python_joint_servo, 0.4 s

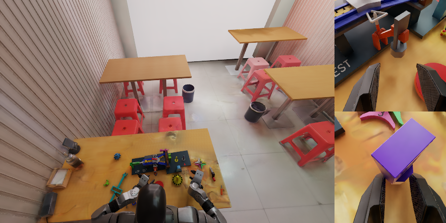R joints 5 -53 11 -31 88 18 -66, 240 -264 23, 60 -35 -72, -51 -86 0, 24. L joints -17 65 -40 -42 -59 24 22, 248 54 65, 67 -55 -50, -63 -77 0, 41. Camera -74 -67 1085, 67 -2 -74, -6 -100 -3
right.servo_j([0.091, -0.930, 0.187, -0.550, 1.531, 0.314, -1.151])
right.gripper.move(0.024)
left.servo_j([-0.301, 1.143, -0.703, -0.733, -1.037, 0.423, 0.375])
left.gripper.move(0.041)

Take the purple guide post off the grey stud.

right.servo_j([0.084, -0.902, 0.219, -0.513, 1.490, 0.305, -1.124])
right.gripper.move(0.011)
